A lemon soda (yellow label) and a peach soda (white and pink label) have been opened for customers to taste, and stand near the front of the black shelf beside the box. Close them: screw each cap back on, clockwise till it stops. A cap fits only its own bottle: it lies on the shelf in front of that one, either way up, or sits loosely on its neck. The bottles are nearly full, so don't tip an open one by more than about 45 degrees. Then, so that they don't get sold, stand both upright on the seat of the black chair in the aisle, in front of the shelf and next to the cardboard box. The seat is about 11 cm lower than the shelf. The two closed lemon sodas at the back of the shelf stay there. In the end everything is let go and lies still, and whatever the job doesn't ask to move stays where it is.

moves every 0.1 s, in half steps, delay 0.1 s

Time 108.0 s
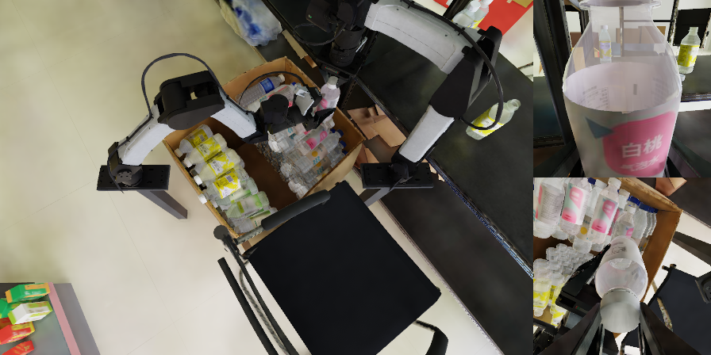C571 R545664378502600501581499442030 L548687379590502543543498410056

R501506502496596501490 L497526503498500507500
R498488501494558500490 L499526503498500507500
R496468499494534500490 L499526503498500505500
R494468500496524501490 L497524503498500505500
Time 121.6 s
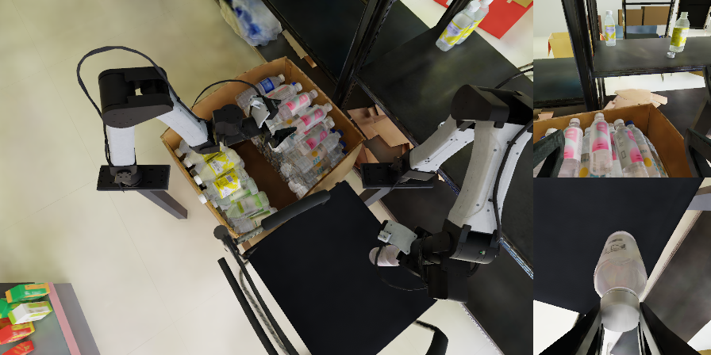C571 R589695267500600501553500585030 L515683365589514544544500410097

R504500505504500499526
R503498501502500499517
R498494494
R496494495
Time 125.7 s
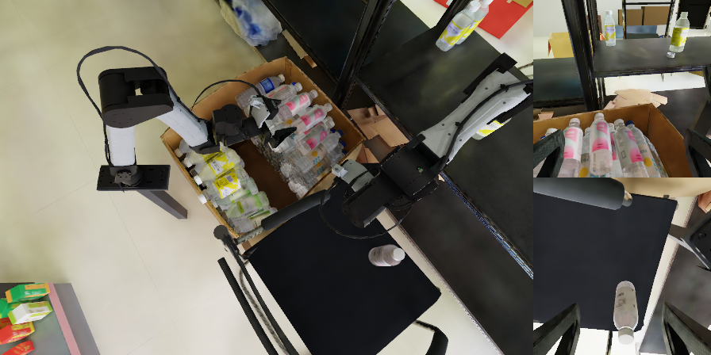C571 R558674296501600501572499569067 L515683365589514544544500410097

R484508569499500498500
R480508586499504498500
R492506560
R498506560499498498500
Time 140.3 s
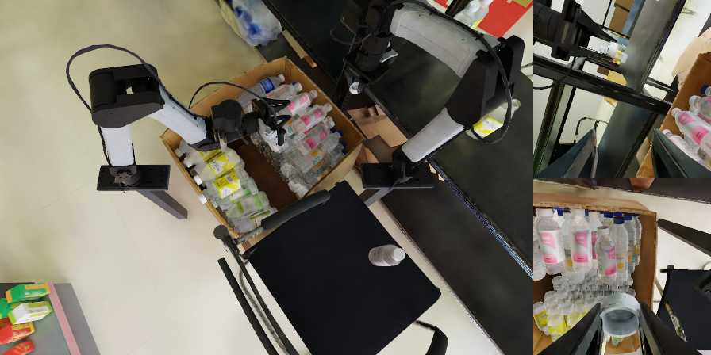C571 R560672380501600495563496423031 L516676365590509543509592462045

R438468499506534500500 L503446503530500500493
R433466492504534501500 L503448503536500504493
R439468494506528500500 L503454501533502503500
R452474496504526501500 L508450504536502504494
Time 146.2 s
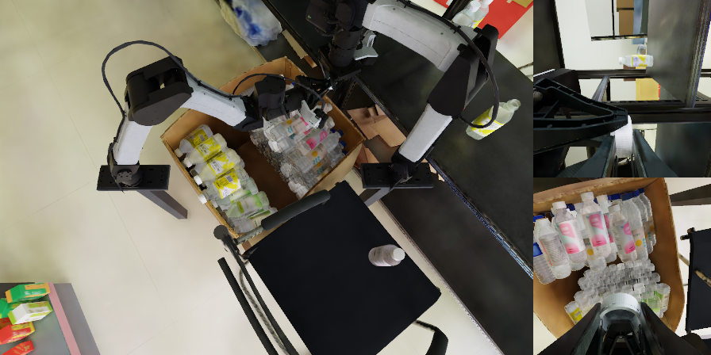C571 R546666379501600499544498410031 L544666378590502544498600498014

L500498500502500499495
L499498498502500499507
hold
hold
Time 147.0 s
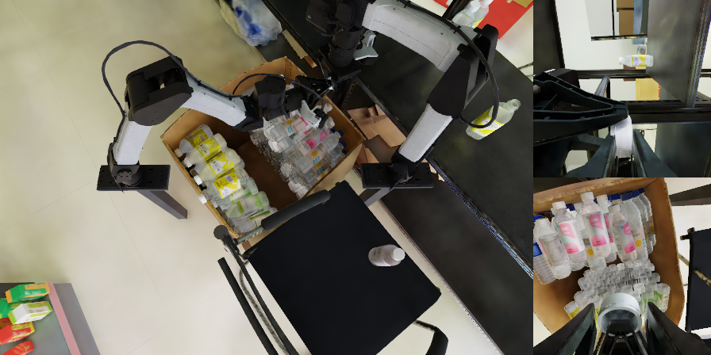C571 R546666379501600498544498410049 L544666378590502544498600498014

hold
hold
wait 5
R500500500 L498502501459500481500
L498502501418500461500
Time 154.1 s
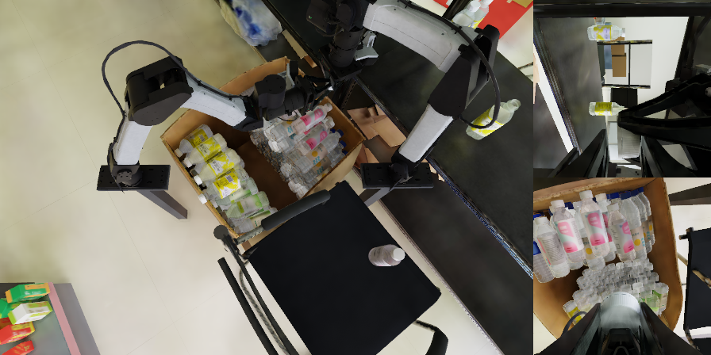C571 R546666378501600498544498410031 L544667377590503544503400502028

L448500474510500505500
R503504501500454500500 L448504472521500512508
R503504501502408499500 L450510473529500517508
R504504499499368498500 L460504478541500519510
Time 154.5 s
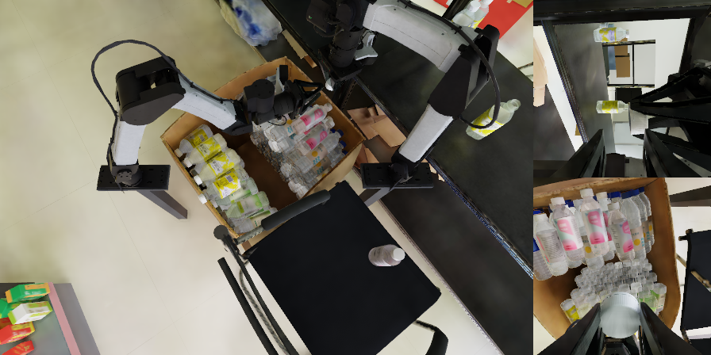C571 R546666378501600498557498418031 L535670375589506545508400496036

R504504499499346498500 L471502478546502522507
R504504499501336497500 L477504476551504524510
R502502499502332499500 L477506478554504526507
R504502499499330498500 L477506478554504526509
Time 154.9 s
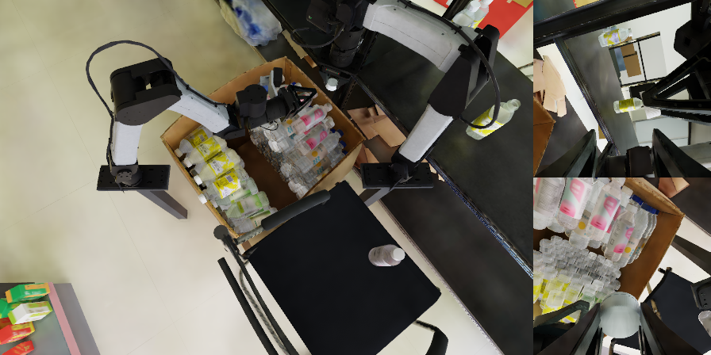C571 R545666378501600498595498468031 L532673374589507545518404479047

R504504499499330498500 L477506478554504527507
R504504501502328499500 L476506479554504527510
R503502501502328499500 L476504479556504525507
R516502503501374497500 L476502481556504525509
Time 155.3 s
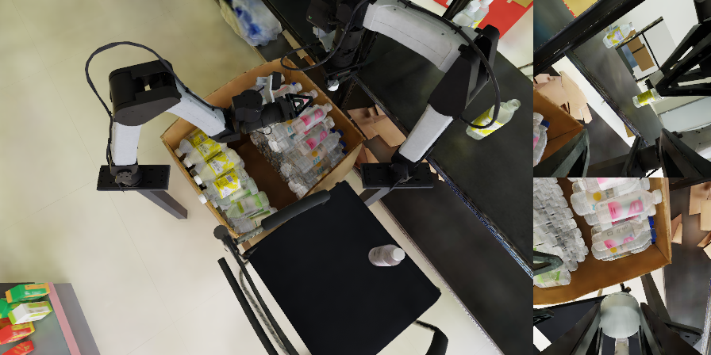C571 R545666378501600498583500555031 L528676372589509545532417454060

R527498510502420499500 L476506481554506527507
R553494517502456499500 L476506479554506527510
R574486524504474501500 L476502481554506526507
R564484518505482502500 L481496483541506519500
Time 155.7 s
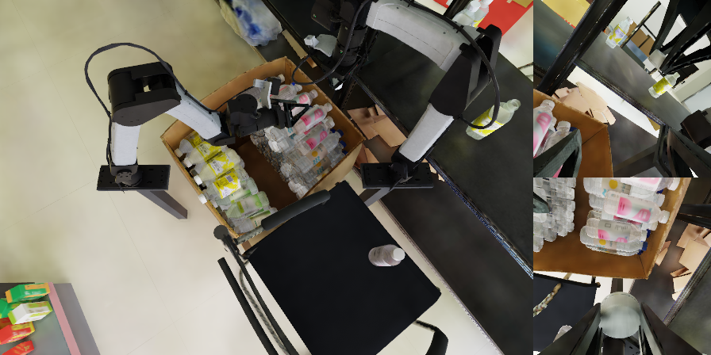C571 R551666381502600498563500578031 L524680370589511545541436435073

R564484513507484502500 L484496485538504516507
R574486510504484501500 L484494485535504515507
R588486513504486501500 L481500483535504515500
R563488510504486501500 L486496484527504511500
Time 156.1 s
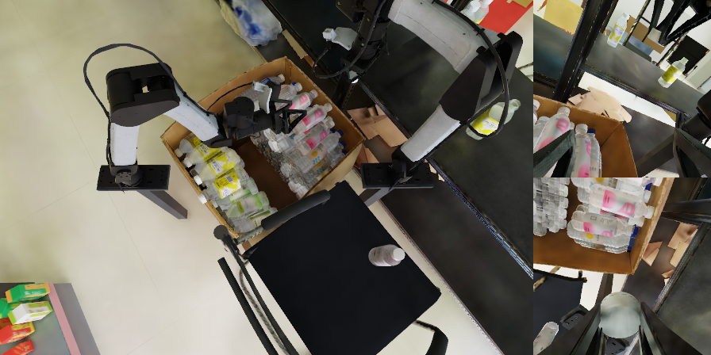C571 R560664384500600501561500579031 L523681369589512545544449426079

R562490501504484501500 L486494486527504511507
R571492498504484499500 L484496485530504513507
R588490496506486498500 L481498483535506515500
R562490495506486498500 L486496486527504511500
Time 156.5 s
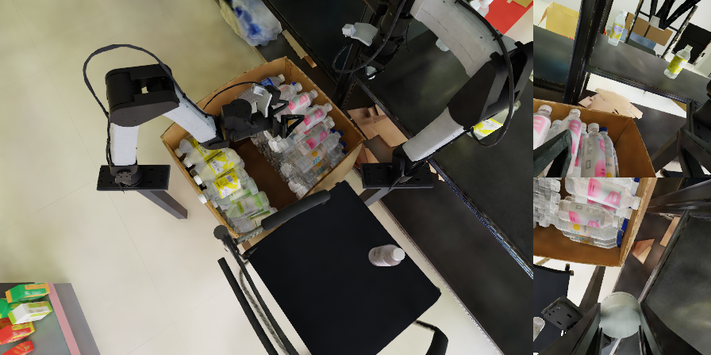C571 R574662386499600503559498581031 L520683368589514545546464419085

R564494488504484499500 L486494486527504511506
R571496483503484497500 L484494485529506511506
R586496480506486498500 L479496484533506514500
R560494483506486498500 L485496486527504511500
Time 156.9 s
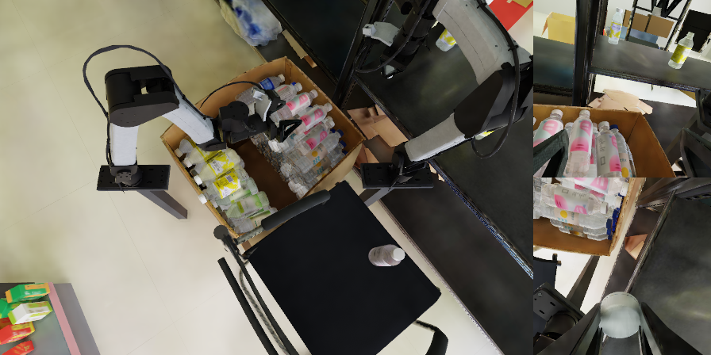C571 R584661385500600505557496582031 L519684367588514544547476415090

R558496477503484497500 L488494485525504510505
R565500473502484495500 L488492485524504508505
R580500467502484495500 L485494486525506510500
R555498474503484497500 L488492489520504508500
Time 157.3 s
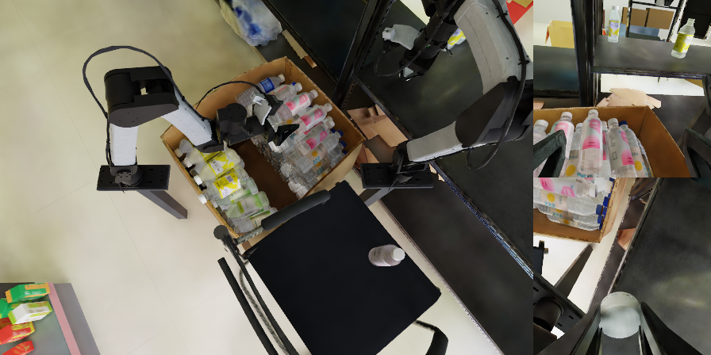C571 R595660382501600508555492583031 L517685367588515544546488412095

R556500478501484496500 L490490489517504505500
R565504479499486496500 L492490490514504504500
R577504477496490495500 L492492488514504504500
R578502481497488497500 L492490490511502500500
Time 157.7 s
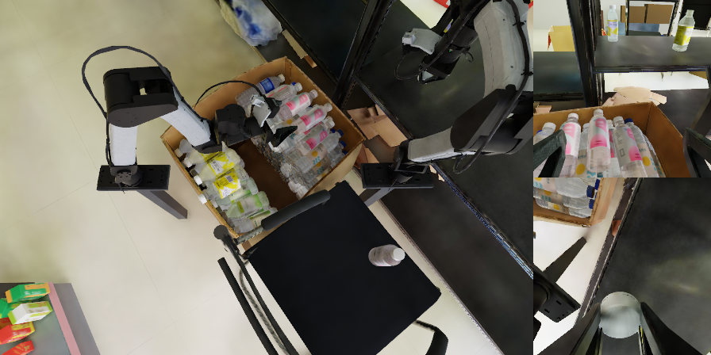C571 R607660379503600510554490584031 L516686366588516544545496411095

R580502486495490498500 L492490490506502500500
R582502492493490498500 L494492489
R553500500496488499500 L494492489
R556498501497490499500 L495490491
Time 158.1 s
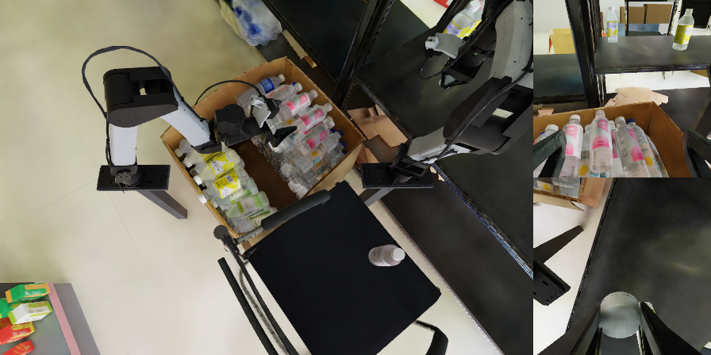C571 R620661376504600506555492583031 L516686366588515544545498411095

R567494497497494499500 L495490491
R583496496496496501500 L497492492
R559498498496494501500 L498496494
R559500492498492501500
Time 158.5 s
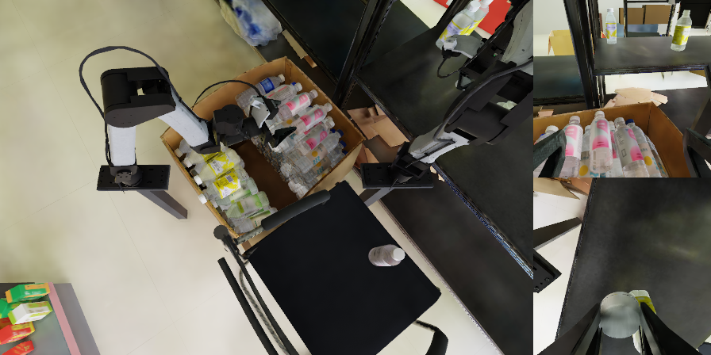C571 R633661375504600503557495582031 L515685365589515544544499410095

R565498485498494501500
R582498479498498501500
R557500488498494501500
R555502482499494503500
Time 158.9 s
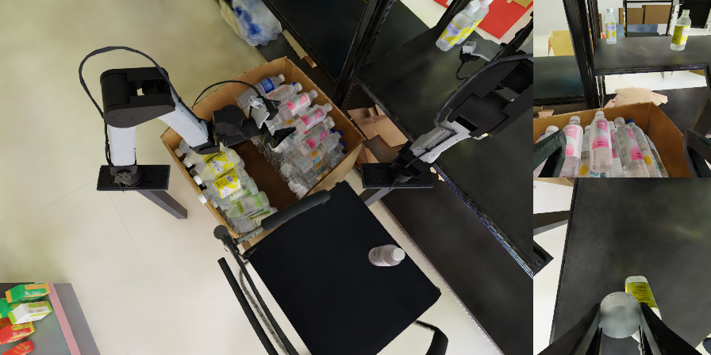C571 R643662371503600501559498581031 L515685365589515544544499410095

R563502473
R573502468499496503500
R553502477499494503500
R545502482499494503500
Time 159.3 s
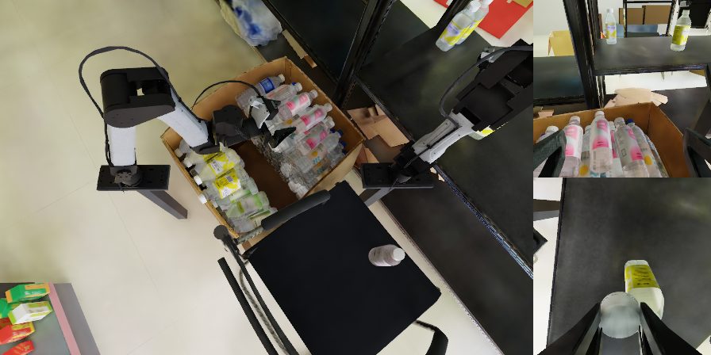C571 R653663366501600499561500580031 L515685365589515544544499410095

R540500482
R539500480
R532500482
R528500488500496500500
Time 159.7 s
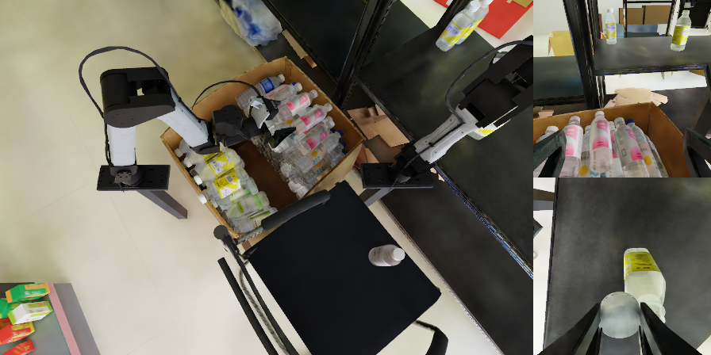C571 R658664362500600499561501579031 L515685365589515544544499410095

R525500491
R523500492
R522500490
R522500490
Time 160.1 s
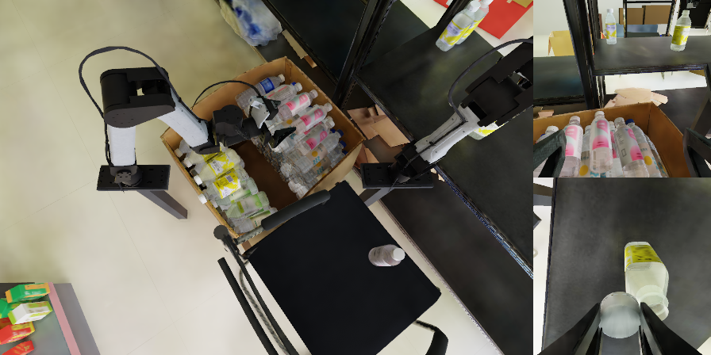C571 R660664361500600499561501579031 L515685365589515544544499410095

R522500490501498502500
R519500493
R516500498
R511498500
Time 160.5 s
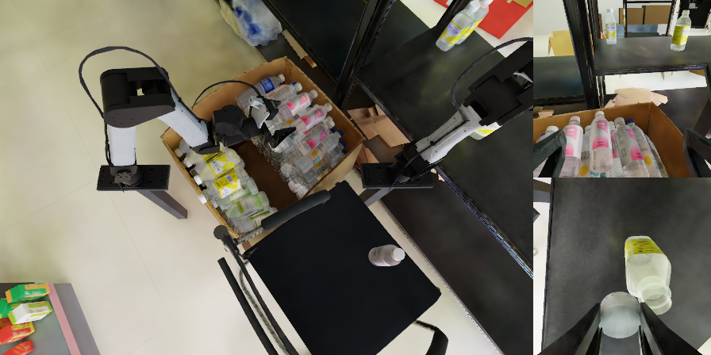C571 R662664359499600498561502579031 L515685365589515544544499410095

R509498501
R509498501
R507498502
R505498502
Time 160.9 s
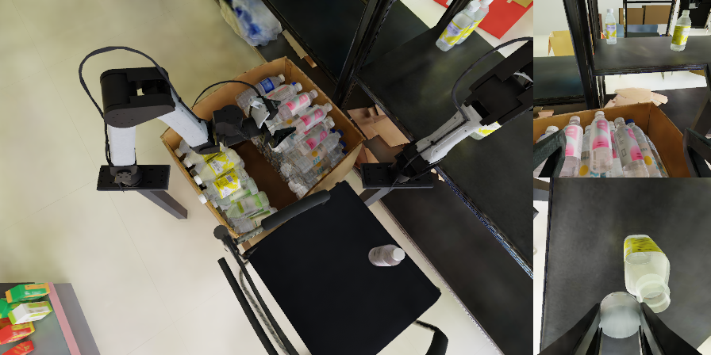C571 R663664359500600499561501579031 L515685365589515544544499410095

hold
hold
hold
hold
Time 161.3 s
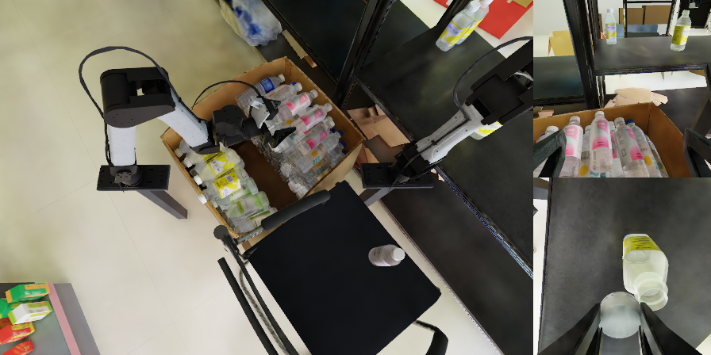C571 R663664359500600499560501580031 L515685365589515544544499410095

R506502511
R513502519
R521504529
R521504535
R515502531500504500500
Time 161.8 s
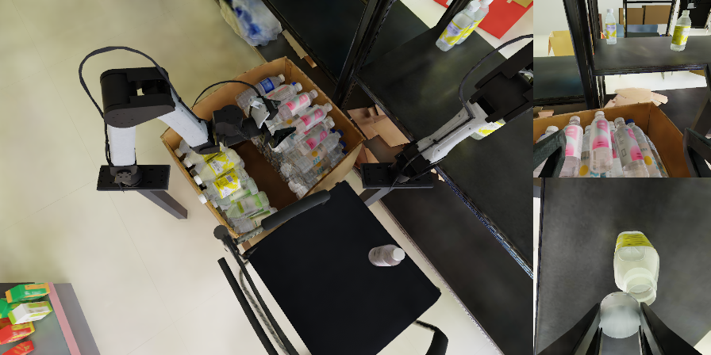C571 R667664361500600499560501580031 L515685365589515544544499410095

R505502526
R498502518
R496502512
R495508510
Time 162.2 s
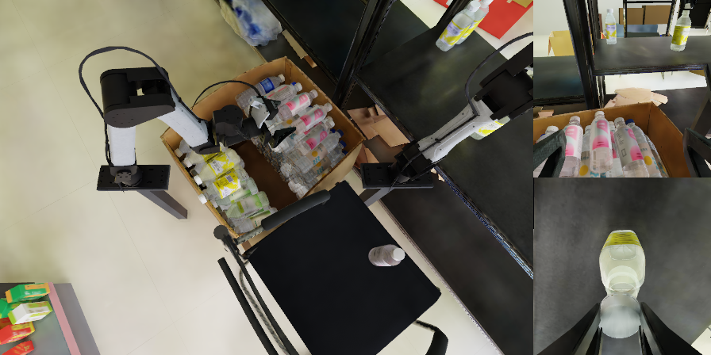C571 R669664363500600499561501579031 L515685365589515544544499410095

R495514510
R494528508
R493542505498502505500
R490544501496502506500
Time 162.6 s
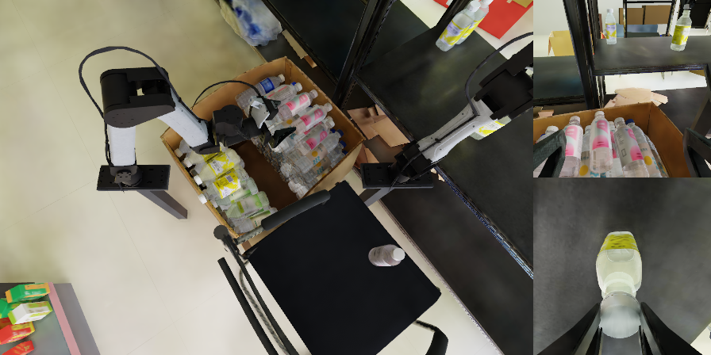C571 R669666364500600499561500579031 L515685365589515544544499410095

R490536501496500506500
R492526501
R491526499
R495522498494548502500
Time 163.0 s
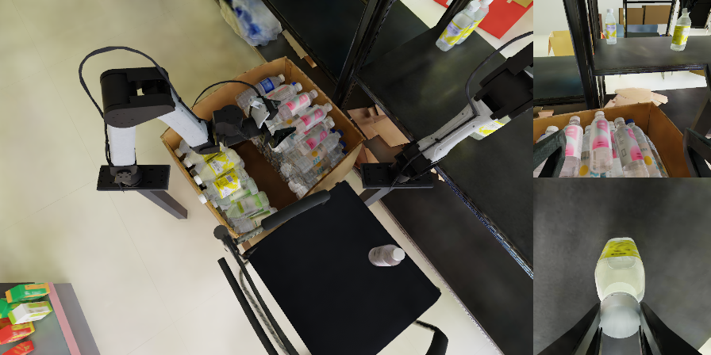C571 R668669365498600500561501579031 L515685365589515544544499410095

R497520497494594500500
R497520497494632500500
R496518495492652501500
R496518495492660503500
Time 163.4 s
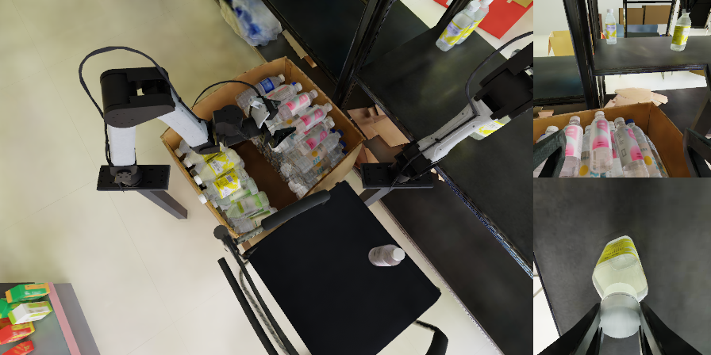C571 R668669365498600500588502548031 L515685365589515544544499410095

R494518496492666503500
R494518496492668503500
R494518494492670503500
R494518494492670503500
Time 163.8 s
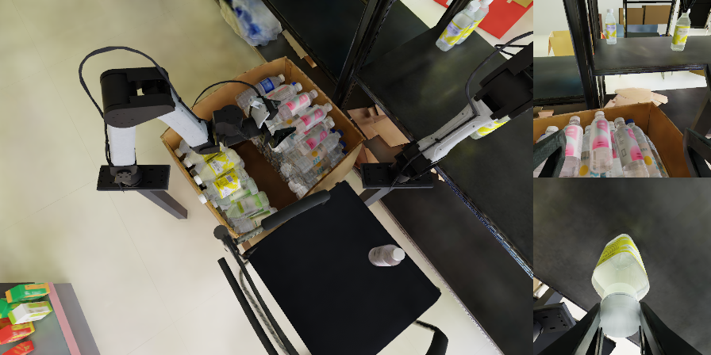C571 R669669365498600500596502472031 L515685365589515544544499410095

R494518494492672503500
R494522494492640503500
R491526493492610503500
R491526493491610505500
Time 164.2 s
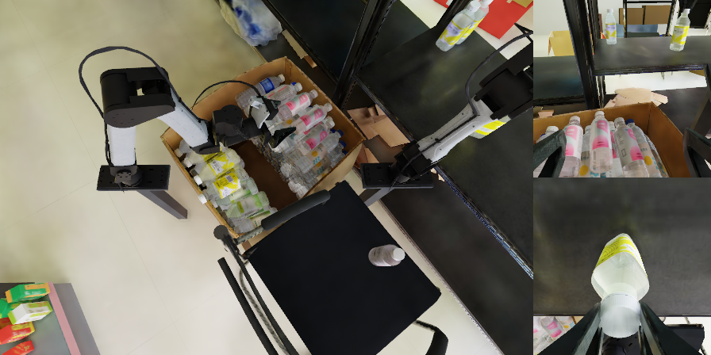C571 R669669366498600501551501414031 L515685365589514544544499410095

R488526491491622505500
R488526489491636505500
R488526489492642507500
R486526490492646507500
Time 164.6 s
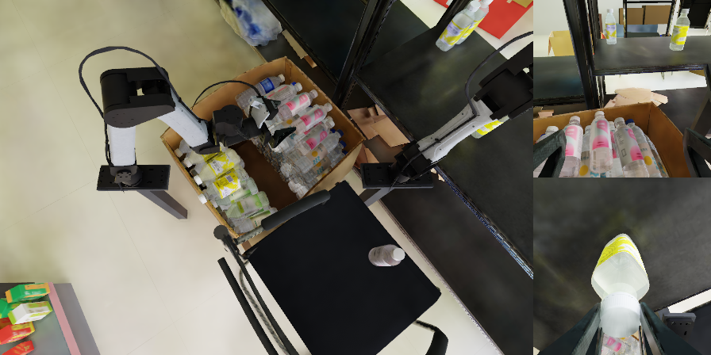C571 R670669366499600501496501400031 L515685365589514544544499410095

R486526490492648507500
R486526490492650507500
R486526490492650507500
R486526490492650507500
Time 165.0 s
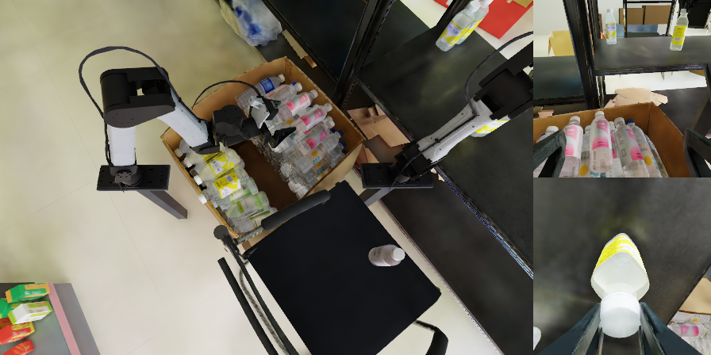C571 R670669366499600502432500426031 L515685365589514544544499410095

R486526490492650507500
R486502490494610506500
R487478492495568504500
R492478494494488502500
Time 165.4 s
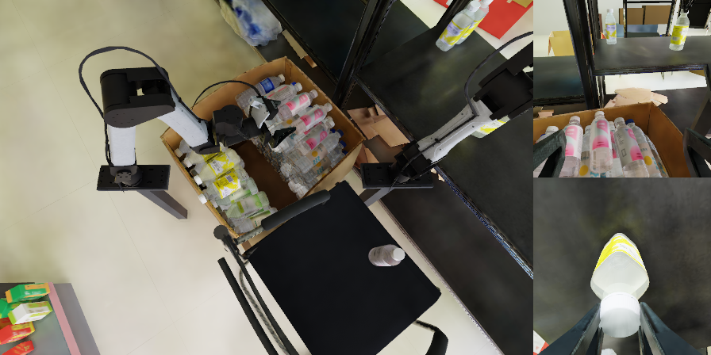C571 R669669365497600501402498480031 L515685365589514544544499410095

R503480501499424496500
R510484505503378490500
R508486504504352492500
R507486502504340492500
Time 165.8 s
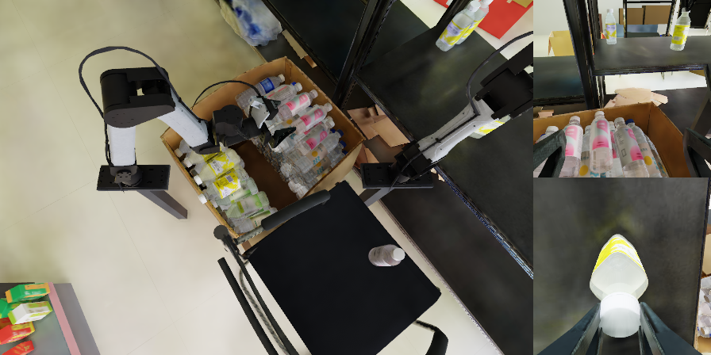C571 R667668364494600499416494445031 L515685365589514544544499410095

R507486502504334492500
R507486502504330492500
R507486502504330492500
R507486502504328492500
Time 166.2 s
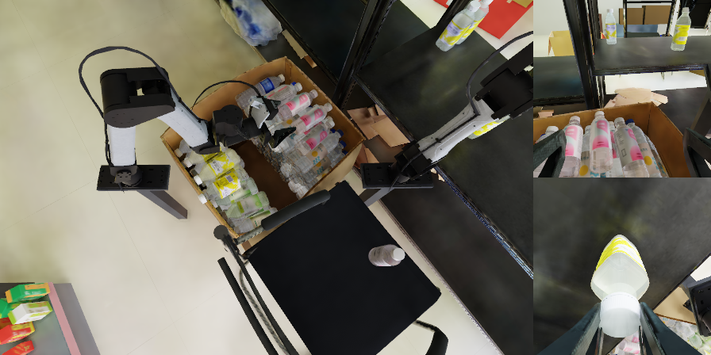C571 R668668364494600498470497405031 L515685365589514544544499410095

R507486502504328492500
R507466502504374492500
R507444502501422491500
R510450503501460491500
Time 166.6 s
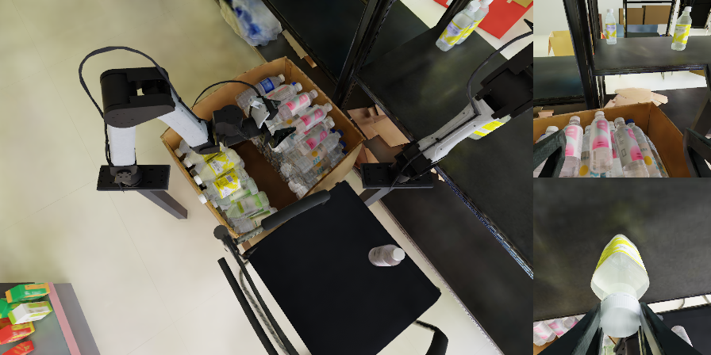C571 R667666365494600498541501409031 L515685365589514544544499410095

R512468504502478489500
R508486504501488491500
R504490501500492494500
R504490501500494494500
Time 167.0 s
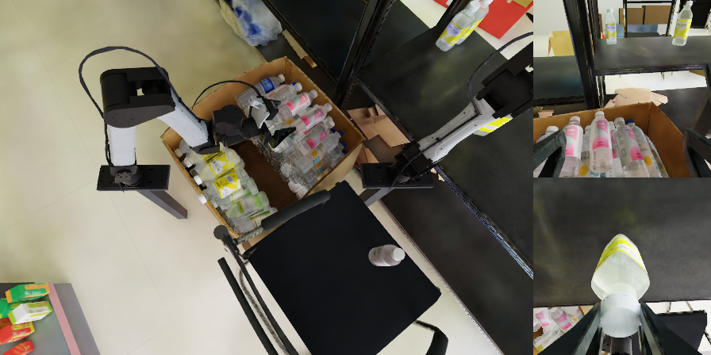C571 R668662365495600499551501414031 L515685365589514544544499410095

R504490501500496494500
R504490501500496494500
R502490499498498494500
R502490499
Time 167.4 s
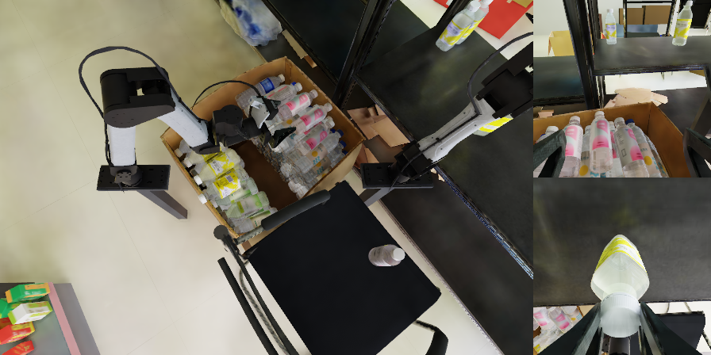C571 R668662365496600498552501415031 L515685365589514544544499410095

R500492500
R500494500
R500496500
R500496500
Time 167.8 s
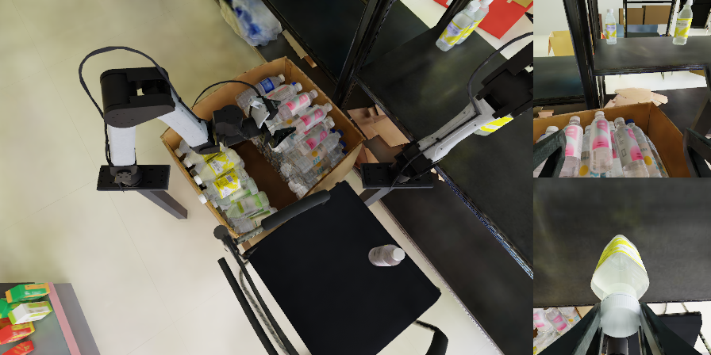C571 R668662365497600497553499415031 L515685365589514544544499410095

R500496500
R500496500
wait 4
R486498503502496499500 L513502506501500497500
R473496507502492499500 L525504510
R445498513500482500500 L550512522504500494500
R422506515499474503500 L572524536506500492500
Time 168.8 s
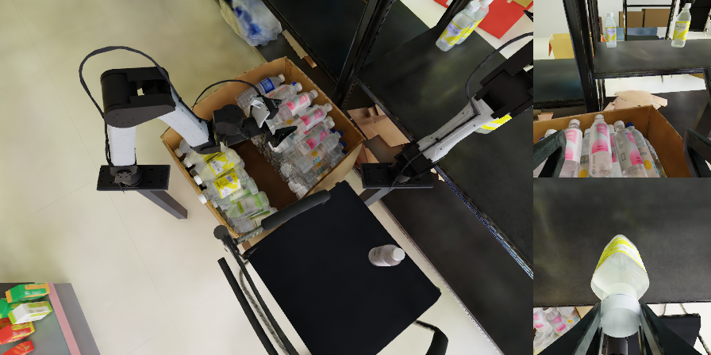C571 R667660366499600498555499416031 L517683366589512544544499410095

R434512511498478505500 L562532531
R436516512498476505500 L561534535504500499500
R434518513498474505500 L570526541505500496500
R422520515498470505500 L581528548505500496500
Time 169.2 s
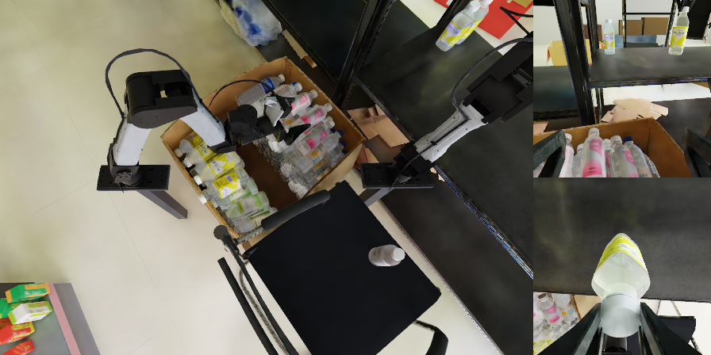C571 R656659369500600498565498424031 L528685369589506544545498410095

R442516510499478504500 L558532537
R443516518499474504500 L556534537
R435520527498466505500 L566532542501502504500
R439522526496468508500 L559530541
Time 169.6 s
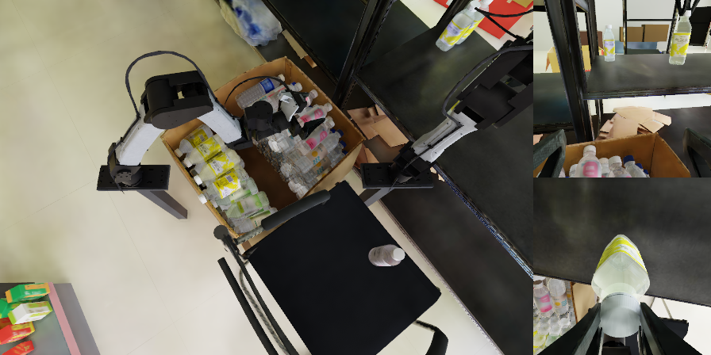C571 R645659373502600498578498437031 L540686375589502545545498411095

R439520530496466508500 L546530533
R436518535498462505500 L535532528
R448518527496470506500 L527530522
R443518525496466506500 L515530518
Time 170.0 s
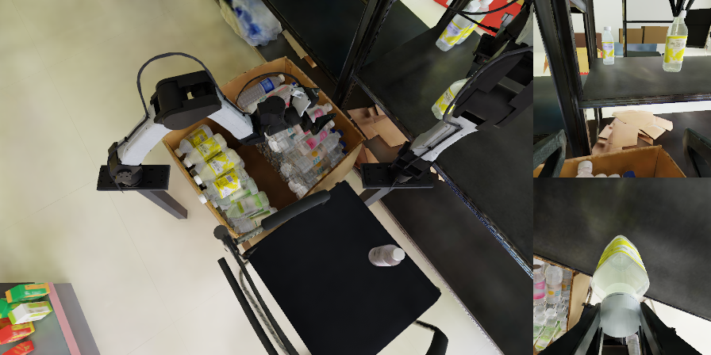C571 R635659380502600499589498455031 L546686378590501544544498410095

R435518527496462506500 L507532514500500506500
R448518521496470506500 L507532514500500506500
R441518519496468506500 L505534515500500506500
R433518520496464506500 L505534515500500506500
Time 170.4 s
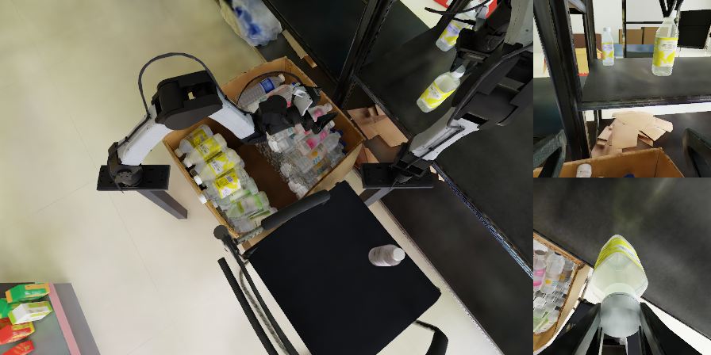C571 R627659384502600499595498469031 L547686378590501544544498410095

R443518514495468504500 L502530512500500506500
R438518511496466506500 L502516506
R431518510495462504500
R444518505495470504500 L502496499
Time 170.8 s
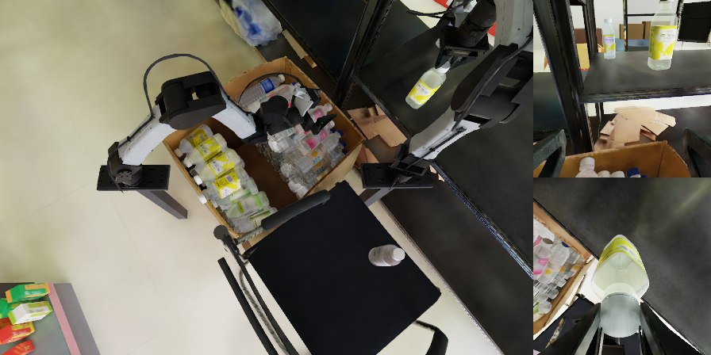C571 R616659389503600499600497491031 L547690380589504545545499410095

R437518503495468504500
R430518501495464504500
R442518499494470502500
R439518496495468504500
